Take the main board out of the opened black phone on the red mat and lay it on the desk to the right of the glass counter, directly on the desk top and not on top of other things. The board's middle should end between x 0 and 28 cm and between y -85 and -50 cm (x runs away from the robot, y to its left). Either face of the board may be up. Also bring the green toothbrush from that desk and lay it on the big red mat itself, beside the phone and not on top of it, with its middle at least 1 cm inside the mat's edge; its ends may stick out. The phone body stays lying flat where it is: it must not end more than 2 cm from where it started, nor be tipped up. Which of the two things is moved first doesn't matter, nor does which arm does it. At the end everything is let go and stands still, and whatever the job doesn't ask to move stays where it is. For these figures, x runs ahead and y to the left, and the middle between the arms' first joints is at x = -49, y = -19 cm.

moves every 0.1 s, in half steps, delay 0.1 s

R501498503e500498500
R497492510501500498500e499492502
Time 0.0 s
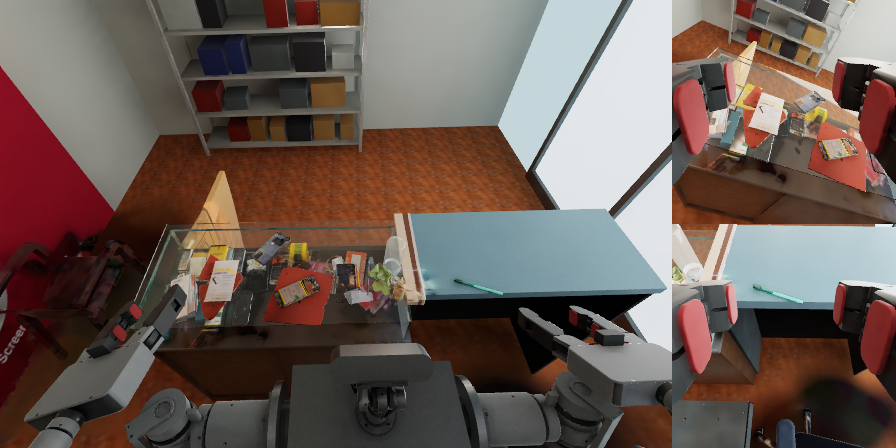C549 R632696344497564577600500503106e643678217 L388680347497539592595472515106e354694237

R495486520503498495500e498482503
R494478531504498493500e494472506
R492472542503496490500e492460509
R487468550504496489500e489448515
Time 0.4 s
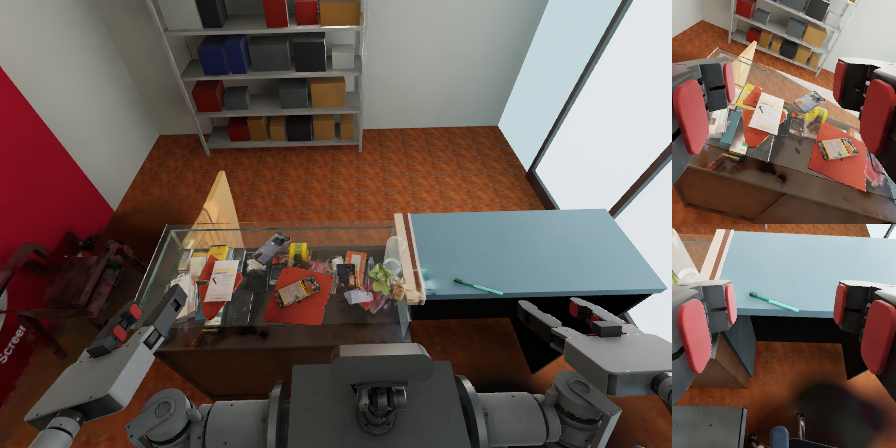C549 R632692349500563578600496503106e642673218 L388680347497539592595472515106e354694237

R483464562504494489500e487442518
R479462573503492486500e484432523
R472464581505492482500e482426531
R463464589506490481500e479426536
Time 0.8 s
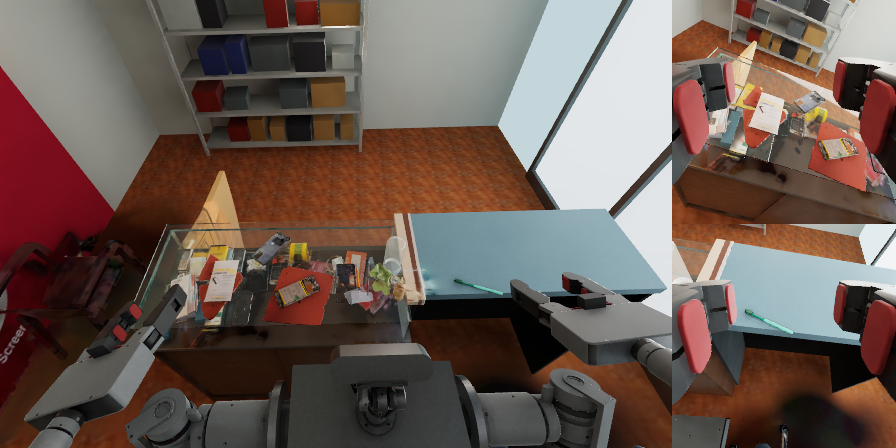C549 R629685363503560580599485508106e638660222 L388680347497539592595472515106e354694237

R452468599506486481500e478418547
R441474607504484481500e476414558
R428482611504482481500e475414568
R414494614505478480500e472418576
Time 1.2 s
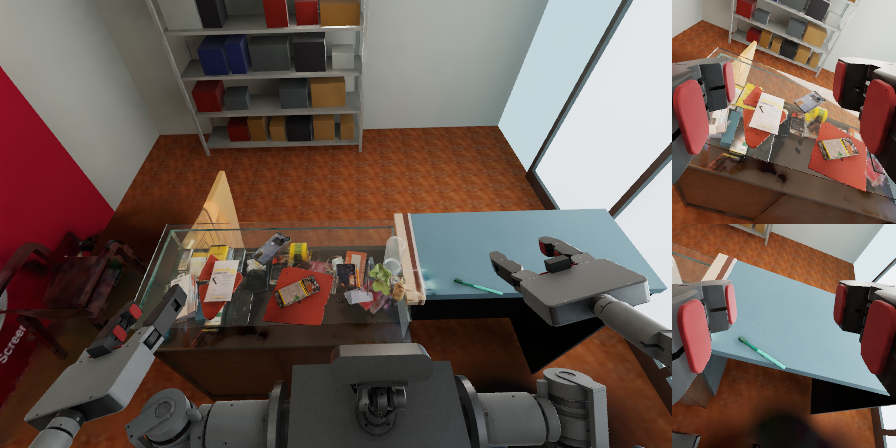C549 R618679384504557582594470517106e633643233 L388680347497539592595472515106e354694237

R398504617505476482500e472422585
R383518615504474484500e472426597
R370532610503470486500e471432608
R358546603504468489500e469442614
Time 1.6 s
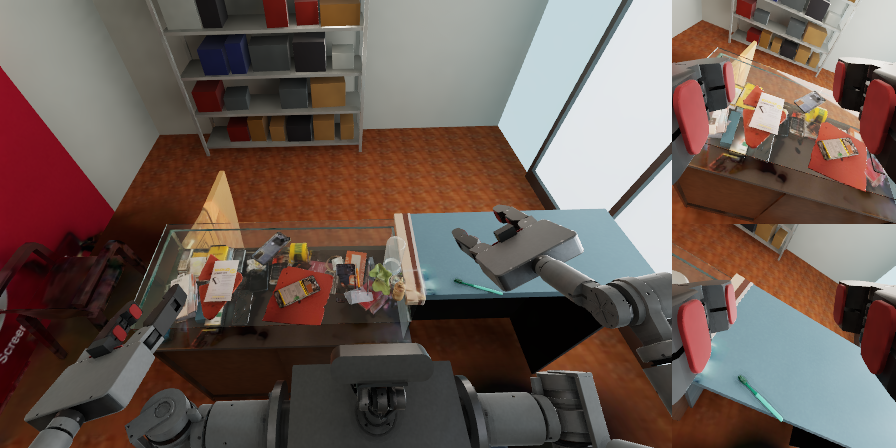C549 R597680409496554584584456532106e627627252 L388680347497539592595472515106e354694237

R345560593504468493500e467450622
R335572579502468497500e467462631
R331580562500468500500e466474635
R326586546500468504500e467486638
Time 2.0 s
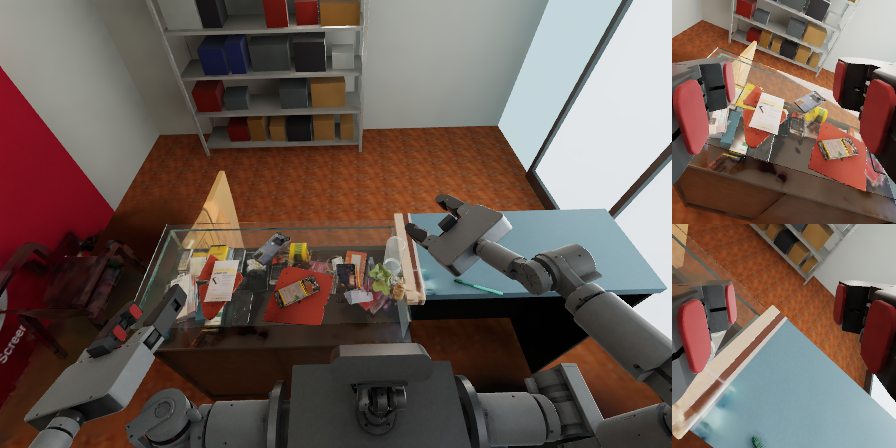C549 R564694427479553583572451549106e620618277 L388680347497539592595472515106e354694237

R325588531501470510500e467500638
R328588515500474512500e467512638
R332586496498474515500e464526631
R340580485498478520500e469538630
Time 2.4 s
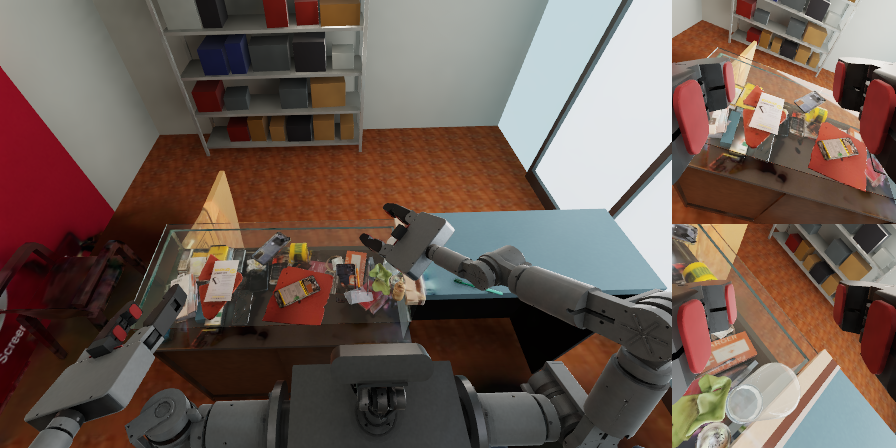C549 R532710433462551577563453562106e614617302 L388680347497539592595472515106e354694237

R353572476497482521500e471548624
R367562470496486523500e471558615
R379554465495490525500e473566607
R395546463495494525500e474574598
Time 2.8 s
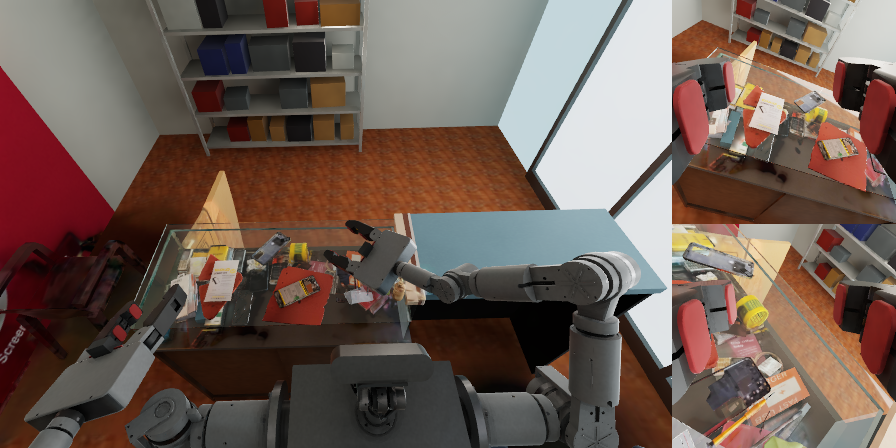C549 R498727427442544569559465572106e606629330 L388680347497539592595472515106e354694237

R412540464493498524500e475578587
R428532468493502524500e477580577
R441526473493504524500e477580568
R457524478493506521500e481580558
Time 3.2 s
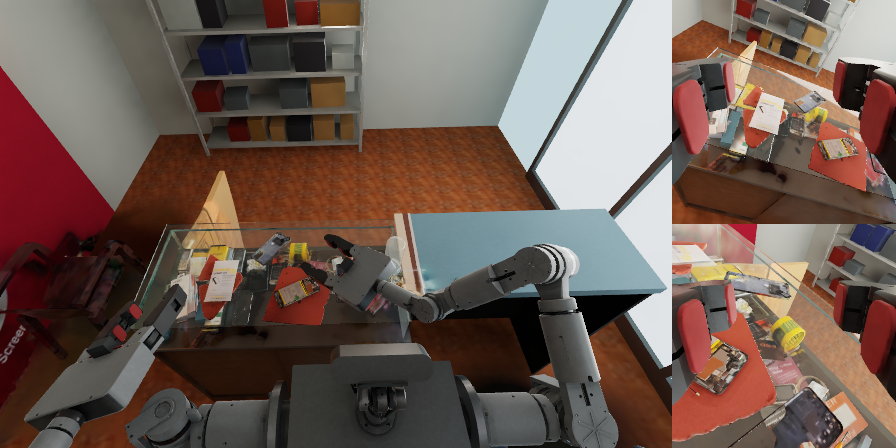C549 R480735419435536566563478574106e601644348 L388680347497539592595472515106e354694237

R470522480492508518500e484576548
R478518485491510516500e484572539
R487518490492512514500e486568533
R495516493493512512500e487564527
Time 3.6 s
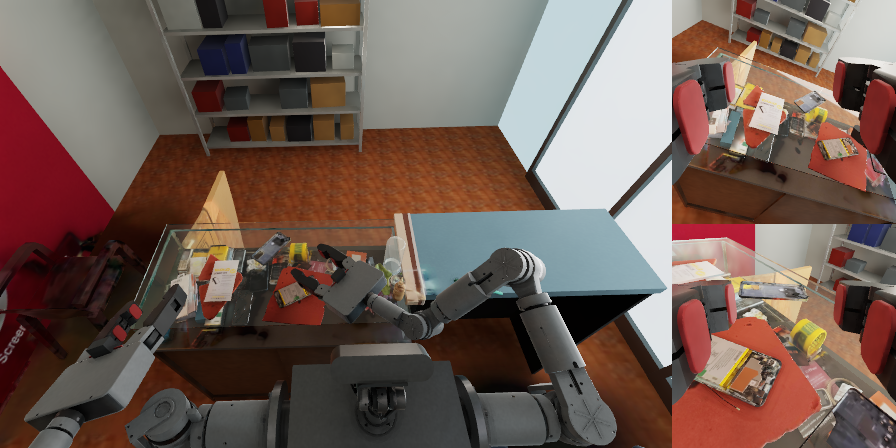C549 R473740415434532568569489572106e597660358 L388680347497539592595472515106e354694237

R500516496492510509500e491554520
R504512498493510508500e494544515
R504510500496508507500e494536510
R504508500497506505500e496524507
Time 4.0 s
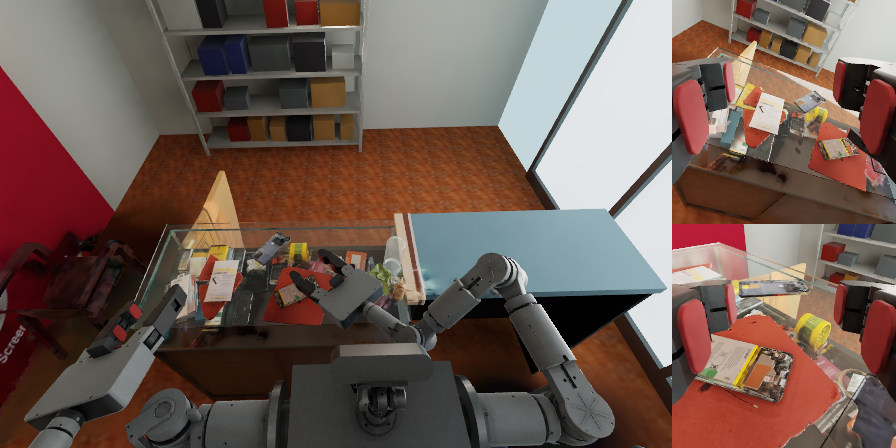C549 R472743413437531571574496568106e595670362 L388680347497539592595472515106e354694237

R505502503e500512504
R504498505e503504502
R503496506
R503498506
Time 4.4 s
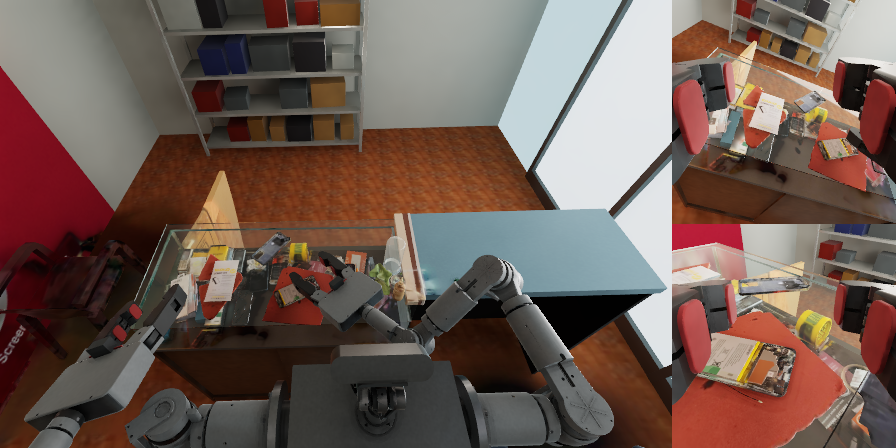C549 R473744412437531572575499566106e594674362 L388680347497539592595472515106e354694237

R502498504
R502496504
R502496504
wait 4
R500504507501502503500e501512503
R500512523506504506500e497542510
R501522538513504510500e495576513
R502536536515504513500e493606512
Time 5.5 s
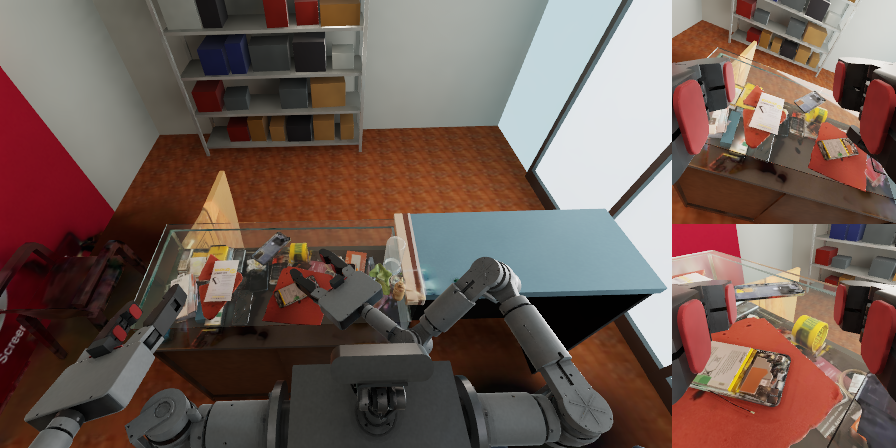C549 R473745416438526574577499564106e593680364 L388680347497539592595472515106e354694237

R500542516519502515500e490624506
R498542492521500516500e488630493
R495536469519498515500e488618484
R493528459513496514500e492594482
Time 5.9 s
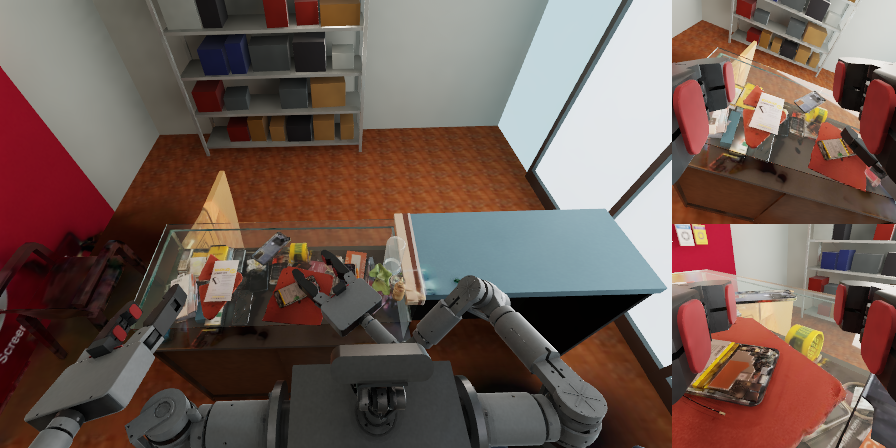C549 R473753419437509577578499563106e592703364 L388680347497539592595472515106e354694237

R496514468508496509500e496558486
R497504485e499522495
R500500496
hold
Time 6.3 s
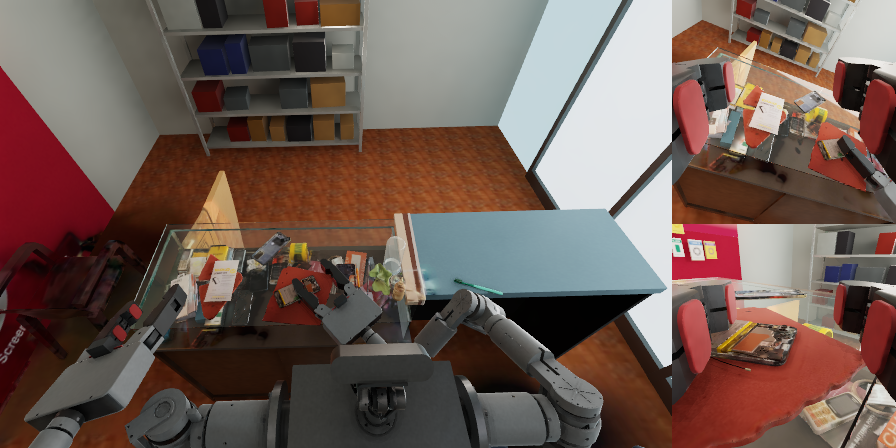C549 R473757414436502576576500564106e591715362 L388680347497539592595472515106e354694237

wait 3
R500502500
R499504502
R498506499
R498506499e515518502
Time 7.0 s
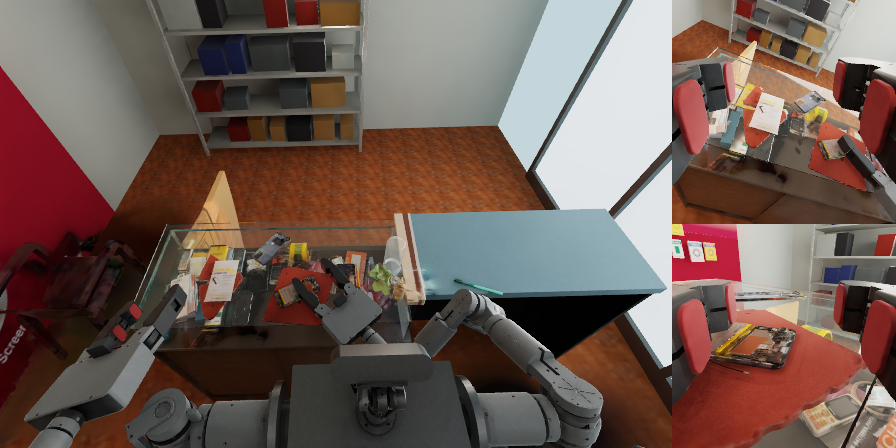C549 R473756414436502577577499564106e591715362 L388680347497539592595472515106e354694237

R498504499e520520502
R497506501500498500500
R499504502
R502504501
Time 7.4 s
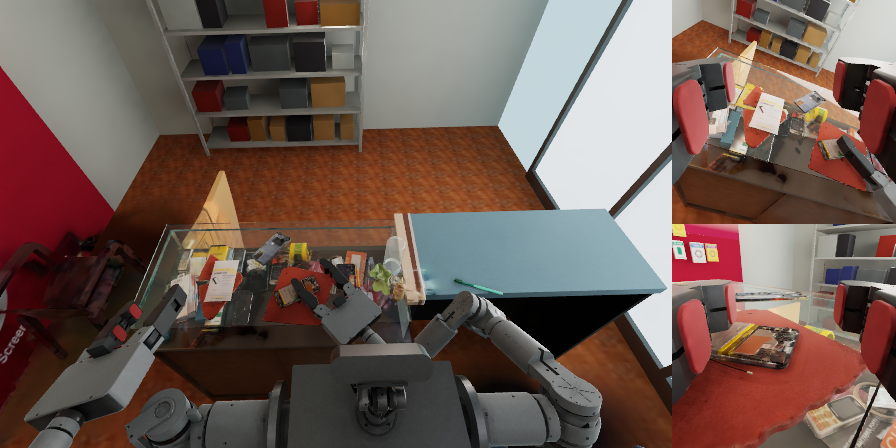C549 R472757414435501576576500565106e592718362 L388680347497539592595472515106e354694237

R500504500
R500506500e513518498
Re516520500
hold
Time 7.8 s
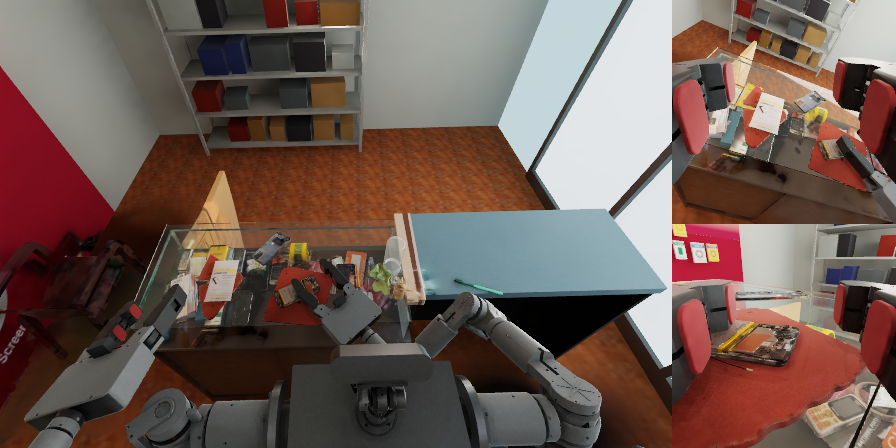C549 R472757414435501576576500565106e594719362 L388680347497539592595472515106e354694237

hold
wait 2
R500502500
R500504500
R500504500
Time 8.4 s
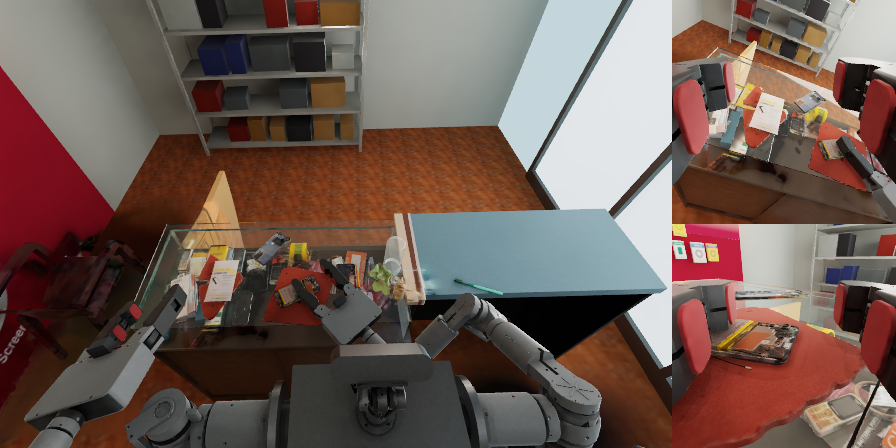C549 R472758414435501576576500565106e594721361 L388680347497539592595472515106e354694237

R500506500
R500506500e511516497
R501506498e513518498
R501506498
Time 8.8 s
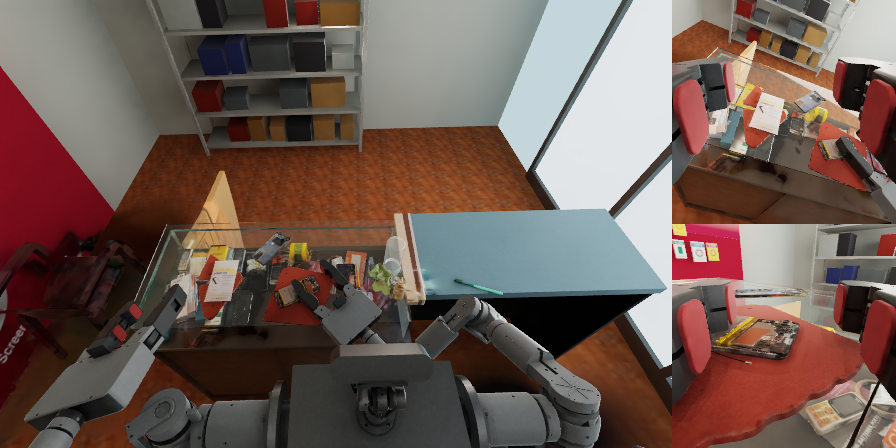C549 R472759414435501576576500565106e595722361 L388680347497539592595472515106e354694237

R500504500
R502504501
R502504501
hold
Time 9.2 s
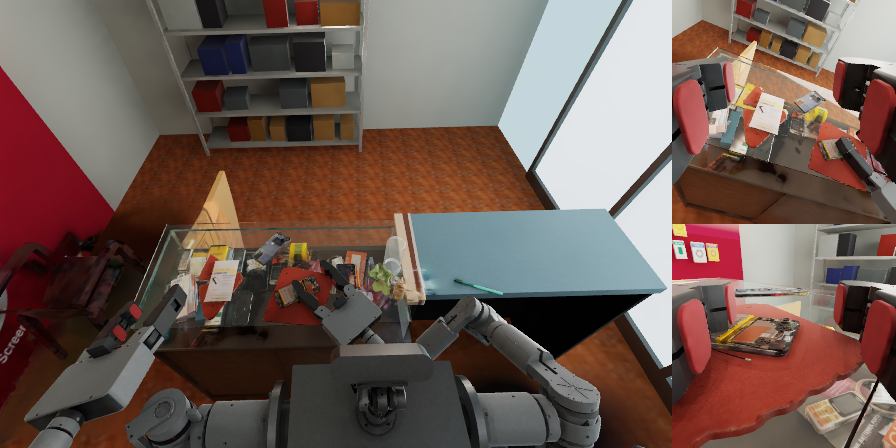C549 R472759414435501576576500565106e596723361 L388680347497539592595472515106e354694237

Re510512499
Re510512499
hold
hold
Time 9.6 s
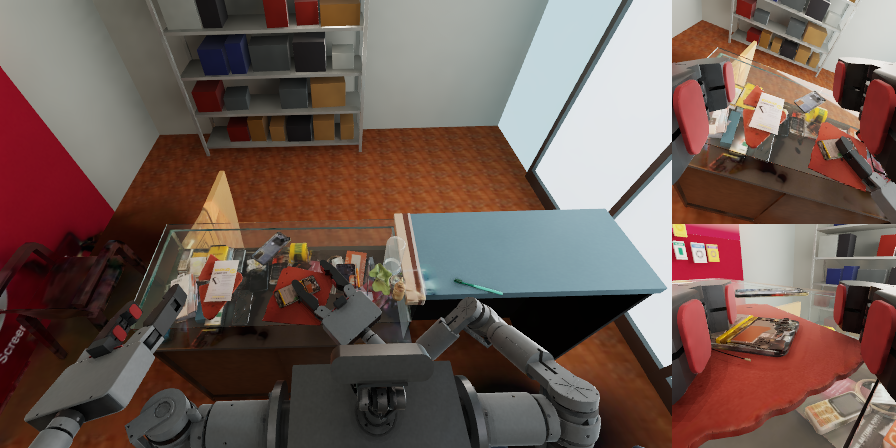C549 R472759414435501576576500565106e597725361 L388680347497539592595472515106e354694237

hold
hold
R500500500500500500460
R500502500500500500460
R500500500500500500460
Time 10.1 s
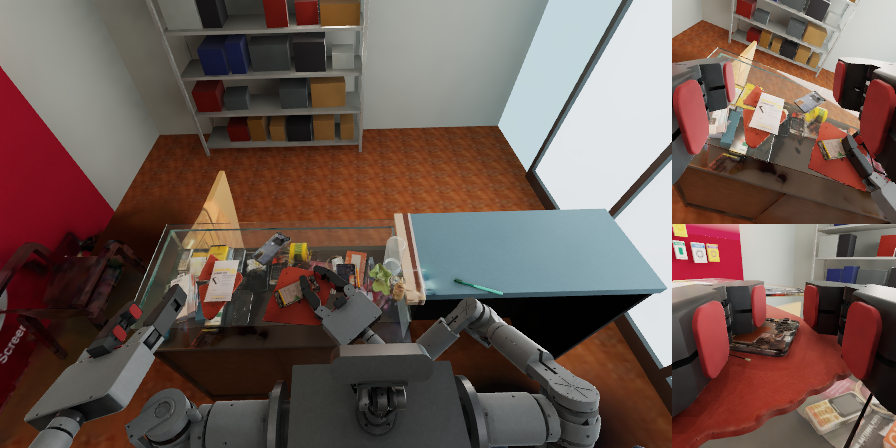C549 R472759414435501576576500565046e597725361 L388680347497539592595472515106e354694237

R498500499500500500460
R500500500500500500496
R500500500500500500475
hold
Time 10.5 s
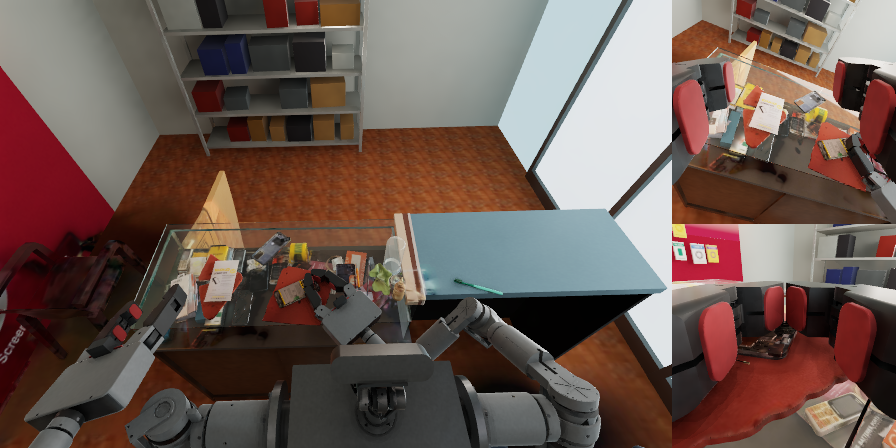C549 R472759414435500576576500565003e597725361 L388680347497539592595472515106e354694237

hold
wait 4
R500494500
R500488500
R502482501
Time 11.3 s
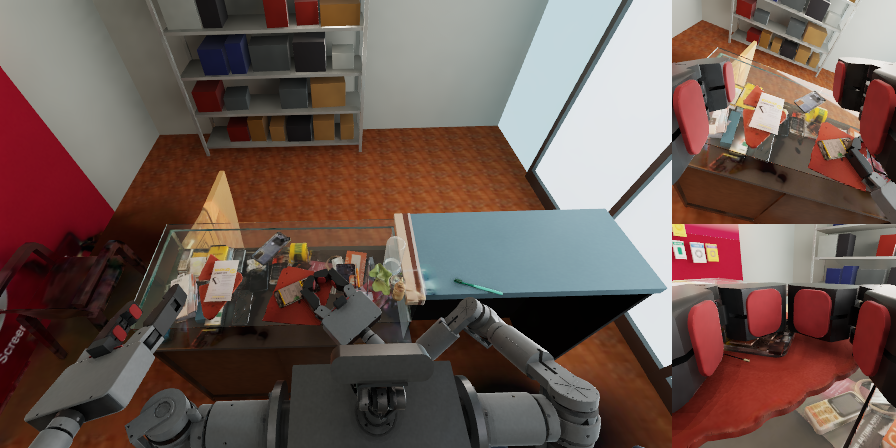C549 R472759414435501576576500565001e597725360 L388680347497539592595472515106e354694237

R500476500
R500474500
R502472501
R502478501e511498504
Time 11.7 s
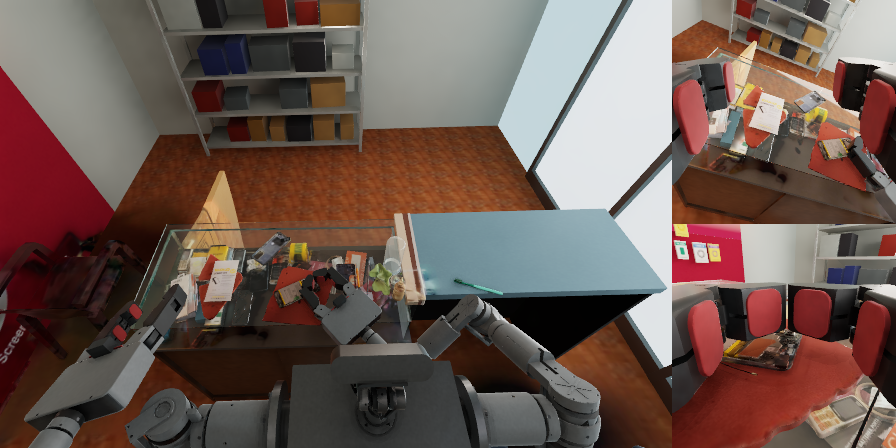C549 R472755413434501575575500566001e597723362 L388680347497539592595472515106e354694237

R499490502e511506501
hold
hold
hold
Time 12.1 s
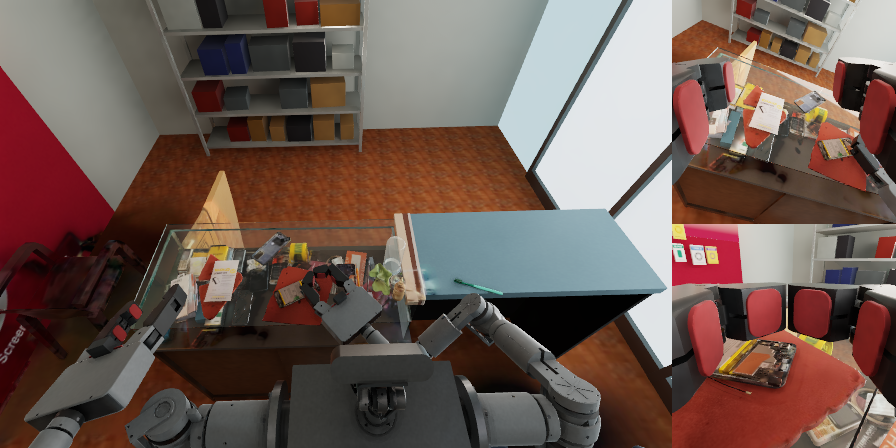C549 R472752414435501576576500565001e599722362 L388680347497539592595472515106e354694237

hold
R501504498500500500540
R501508498500500500540
R502506501500500500540
R501506498500500500540
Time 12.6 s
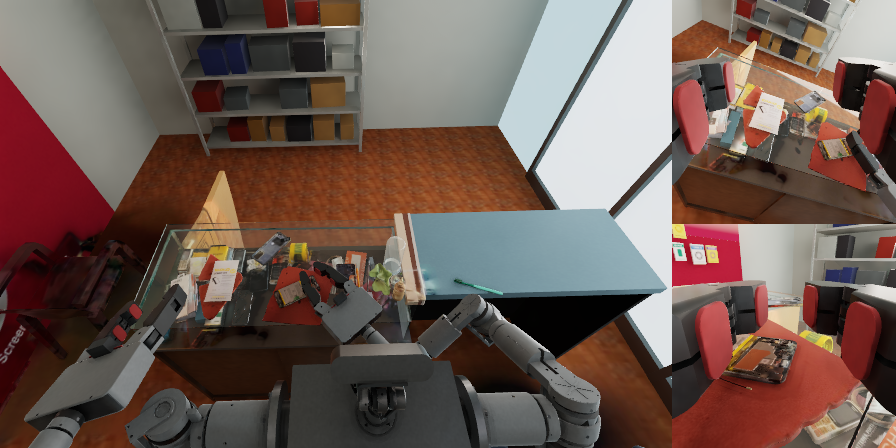C549 R473753414435501576576500565037e599723362 L388680347497539592595472515106e354694237

R501506498500500500540
R501506498500500500535
R500506500499500502539
R500506500499500502514e511514497
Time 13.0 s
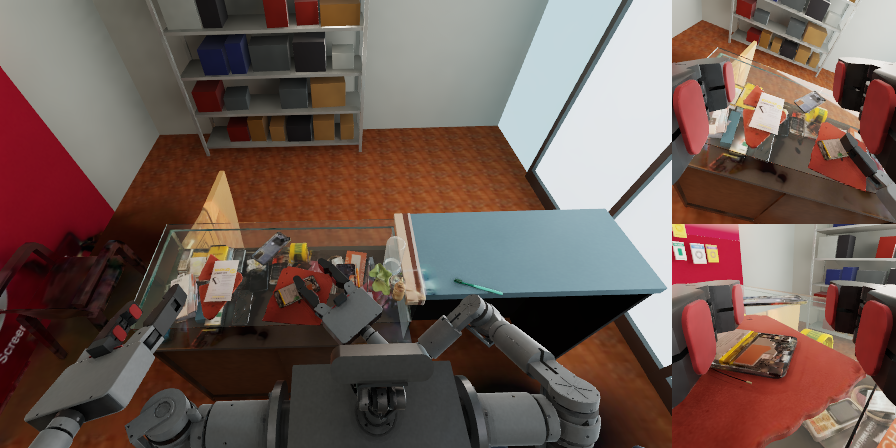C549 R473754414435501576576500565100e599724362 L388680347497539592595472515106e354694237

R501506498e513514498
R501506498
R500504500
R500504500
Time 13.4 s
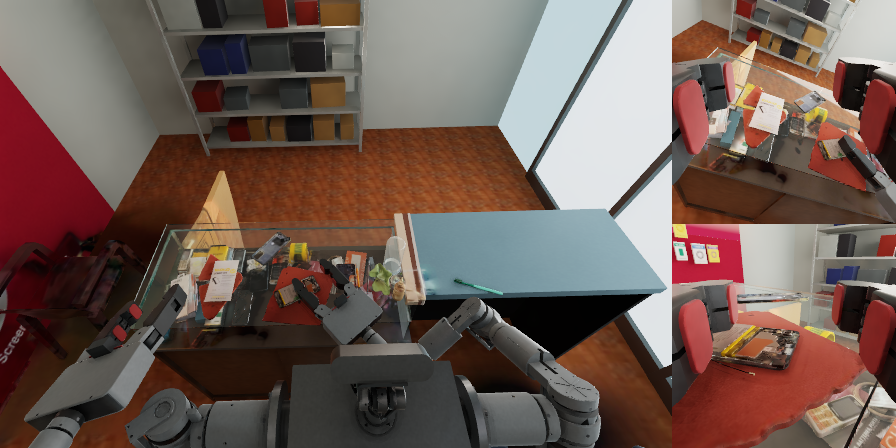C549 R473756413435501576576500565106e600726361 L388680347497539592595472515106e354694237

R501504498
R501504498
hold
R500504500
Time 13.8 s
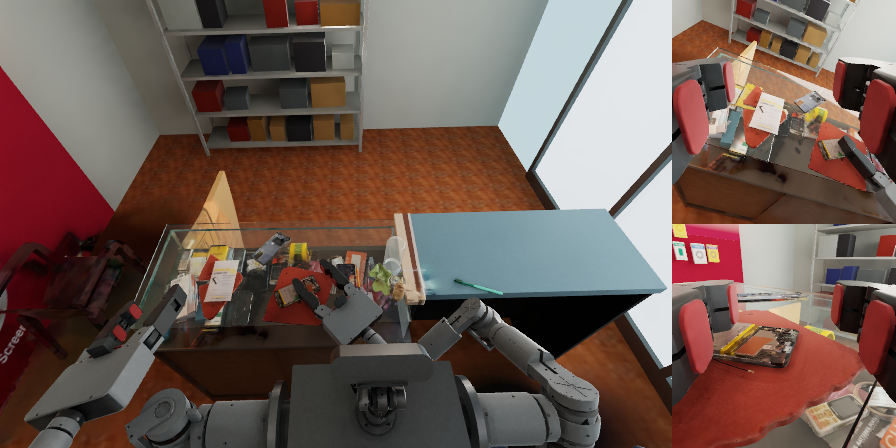C549 R473756413435501576576500565106e600727361 L388680347497539592595472515106e354694237

R500506500e512508500
R500506500e513510498
R501506498
hold
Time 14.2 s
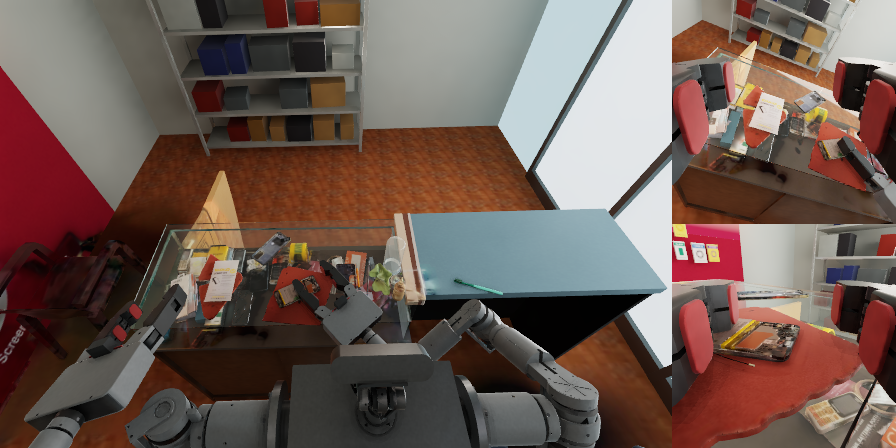C549 R473757413435501576576500565106e600728360 L388680347497539592595472515106e354694237

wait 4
R502502501
R501502503
R501504503
R502504504
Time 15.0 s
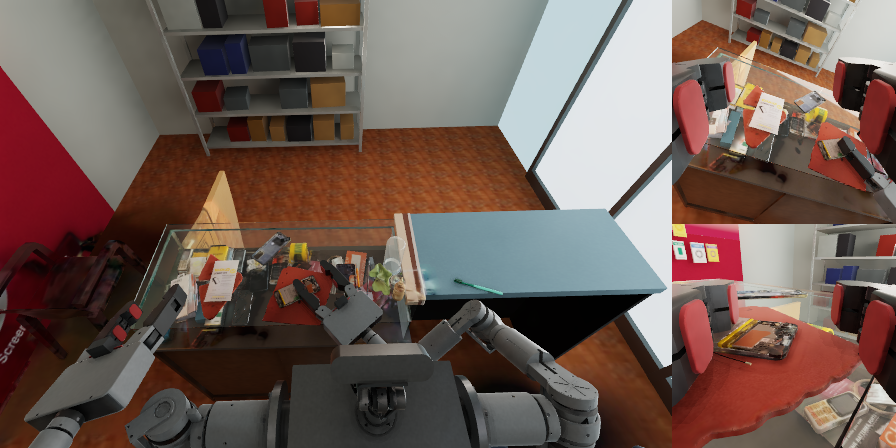C549 R473758413435501576576500565106e600728360 L388680347497539592595472515106e354694237

R502504504
R502504501
R500504500
R500504500
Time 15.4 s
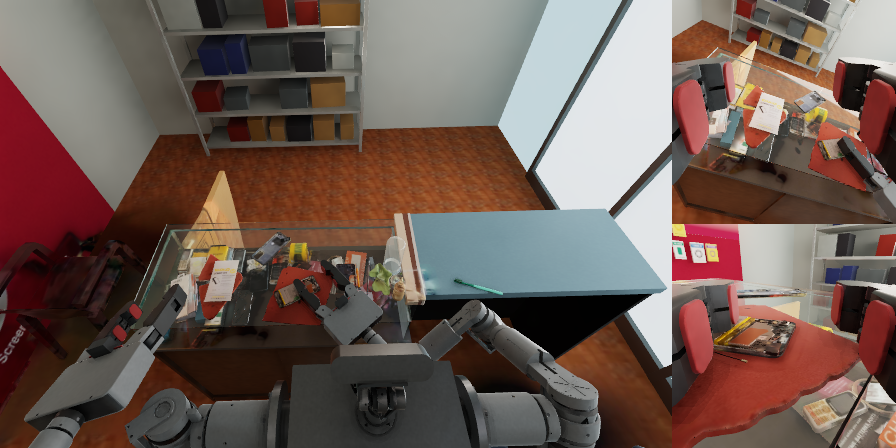C549 R473759414435501576576500565106e601729360 L388680347497539592595472515106e354694237

R500504500
R500506500
hold
Re506510497
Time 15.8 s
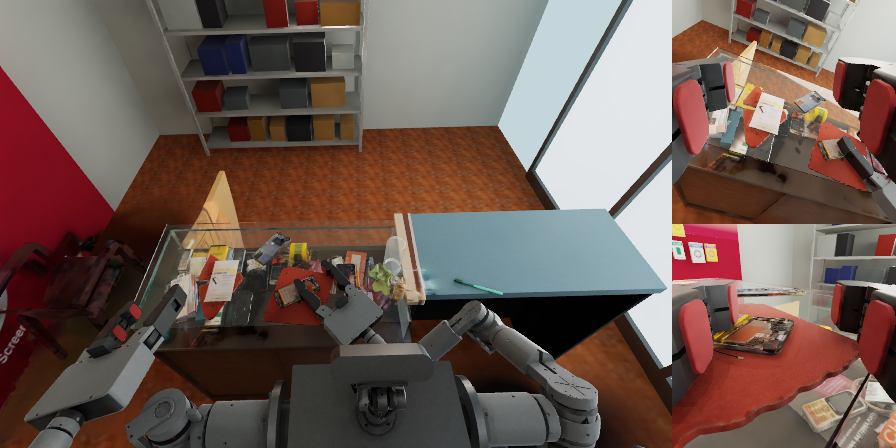C549 R474759414435501576576500565106e601729360 L388680347497539592595472515106e354694237

Re506510497
hold
hold
hold
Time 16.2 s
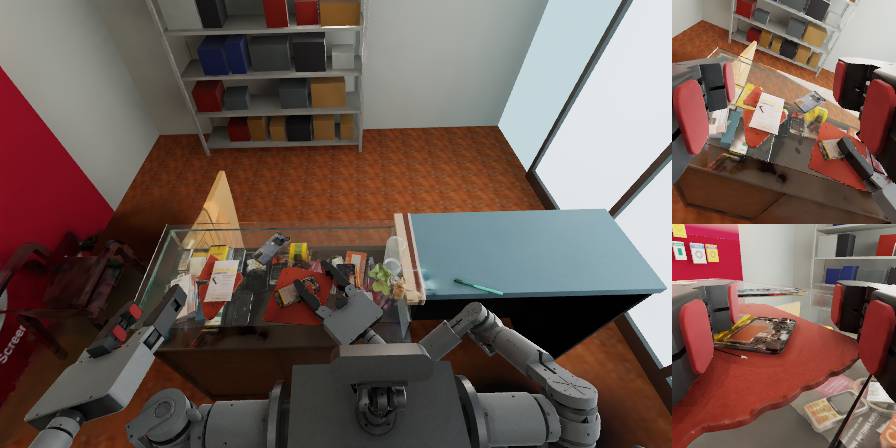C549 R473759414435500576576500565106e601731359 L388680347497539592595472515106e354694237

hold
R500502500
R500504500
R501504498
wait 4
R500502500498500499500
R500502500
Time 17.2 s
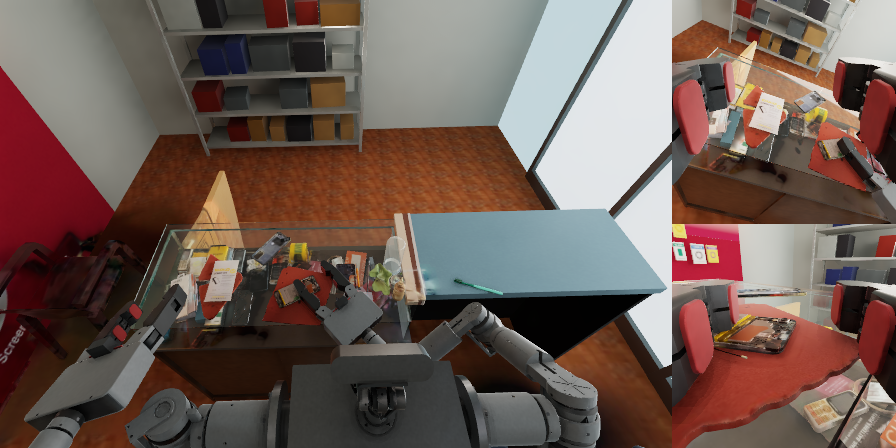C549 R473759414435500576576500565106e602731359 L388680347497539592595472515106e354694237

R501504503499500497460
R500502500499500497460
R500500500500500500460
R500500500500500500460
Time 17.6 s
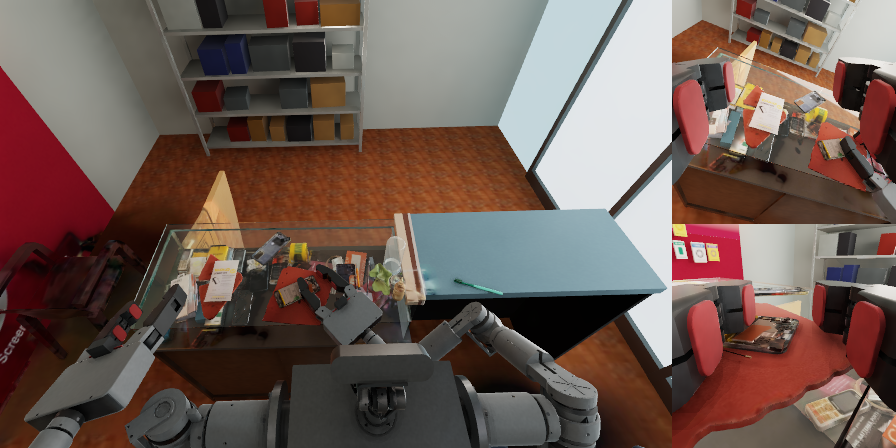C549 R473759413435501576576501565044e601731359 L388680347497539592595472515106e354694237

R502502501501500498481
R500502500500500500482
hold
hold
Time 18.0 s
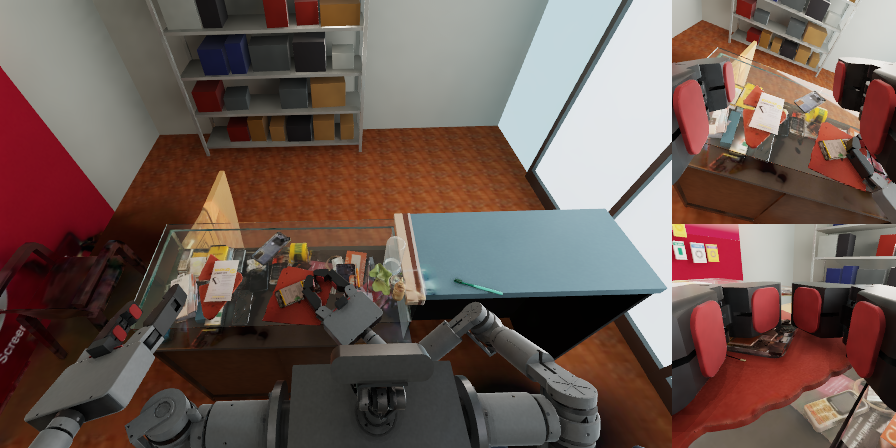C549 R473759413435501576576500565002e602731359 L388680347497539592595472515106e354694237

hold
hold
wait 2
R500494500498500499498
R502488501
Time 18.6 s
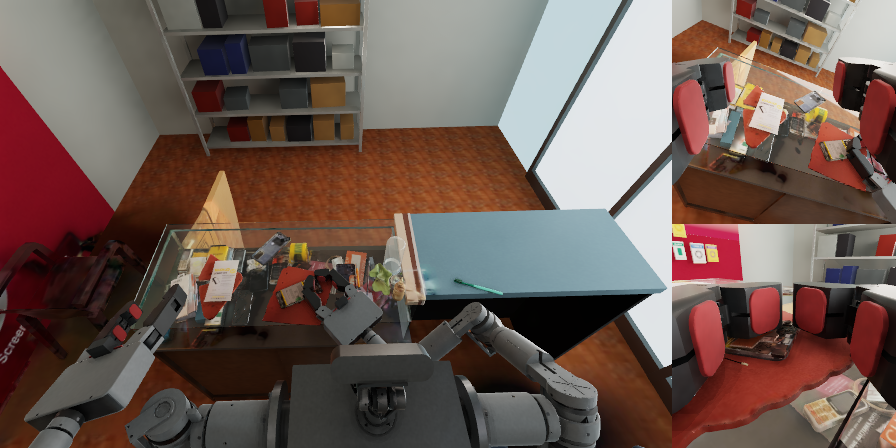C549 R473759413435501576576500565002e602730359 L388680347497539592595472515106e354694237

R502480501
R500474500
R500472500
R499472502
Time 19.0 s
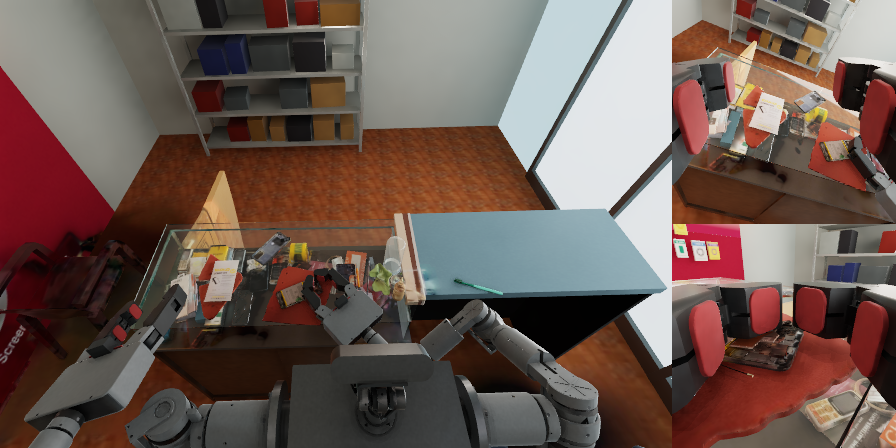C549 R473756412434502575575501566002e602728361 L388680347497539592595472515106e354694237

R499476502
R500488500
hold
hold
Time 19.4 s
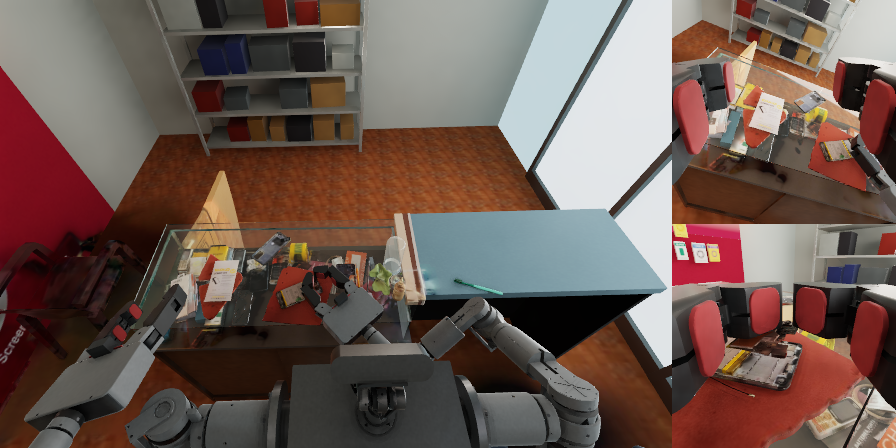C549 R473753413435502576576501565002e602726362 L388680347497539592595472515106e354694237

hold
R501492505e500492504
R507476525499502502498e505472512
R514452547497504505498e512446523
R523424564495504509498e521420528
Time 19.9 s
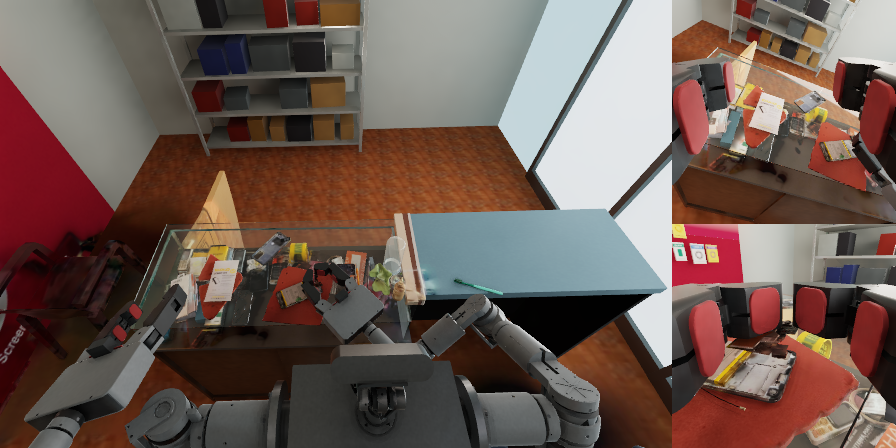C549 R474750416435502576576501565002e603722363 L388680347497539592595472515106e354694237

R527398573494504510498e529396530
R531374575495504513498e533378526
R535354568493504517498e535364515
R536338558494504519498e537356503
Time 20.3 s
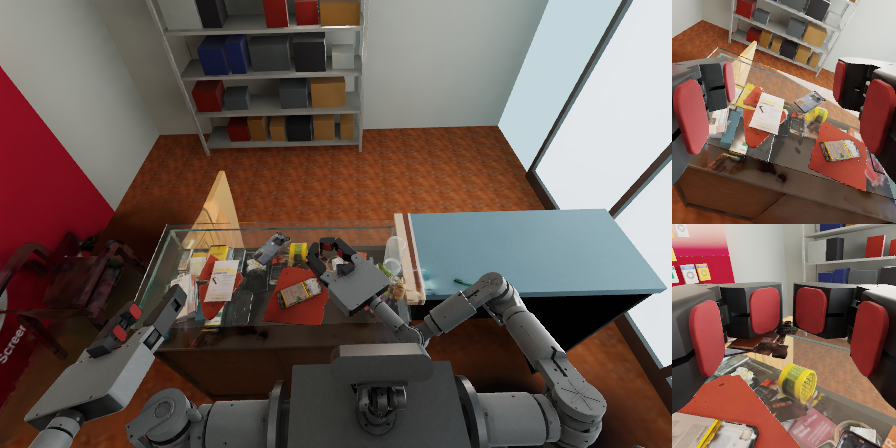C549 R480727431437500578578511562002e609700368 L388680347497539592595472515106e354694237

R534330540494504519498e536356489
R532330521495502520498e537360475
R529338502495500520498e536372465
R525358489495498518498e533388459
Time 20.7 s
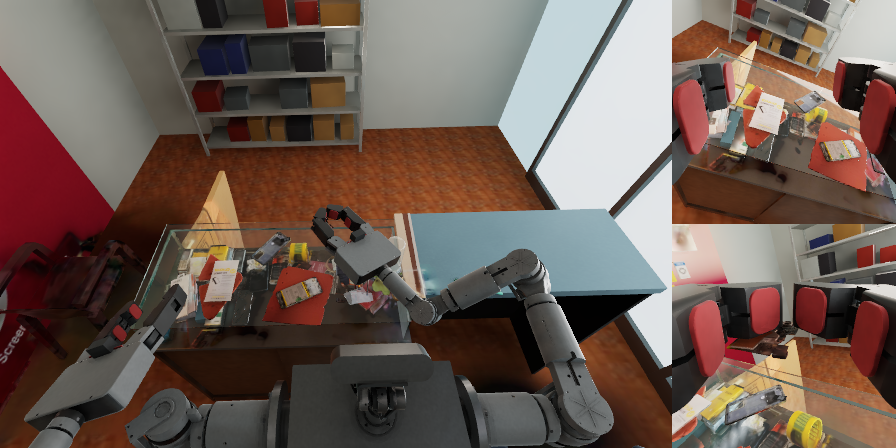C549 R487693438439495579576526560002e616672366 L388680347497539592595472515106e354694237

R520382481497498514498e528410459
R514412483499498511498e520434465
R507448488499500506498e510462478
R503480495e502486492
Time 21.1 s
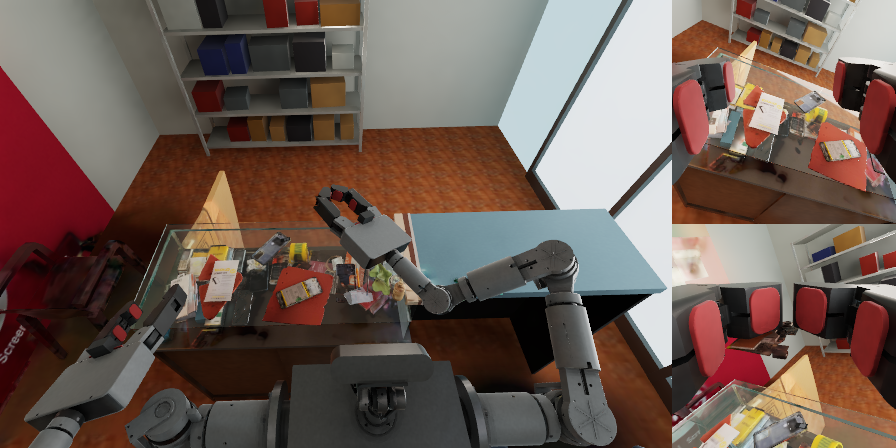C549 R490670435439491579572534560002e621655359 L388680347497539592595472515106e354694237

hold
hold
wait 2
R525514526500504500498e512506502
R595552591501516494498e541516505
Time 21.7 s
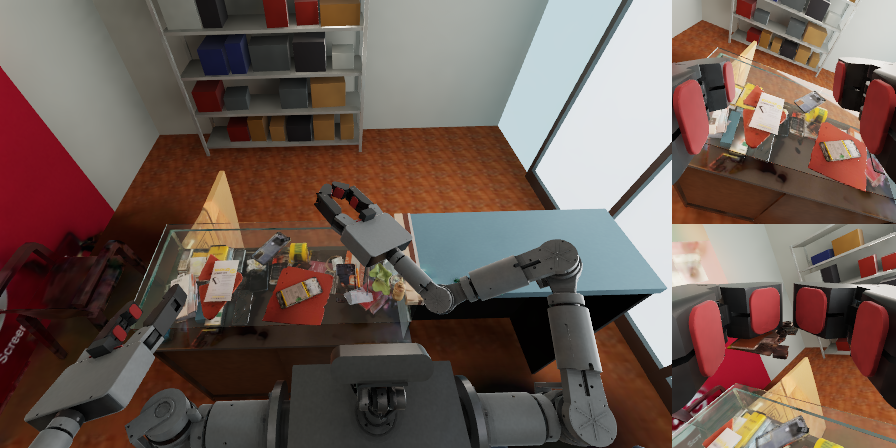C549 R491669435439490579572534560002e623654358 L388680347497539592595472515106e354694237

R694606664499532486498e575530506
R646576616499526490498e554522503
R696610621497530485498e567530499
R806680650494540474498e604546491
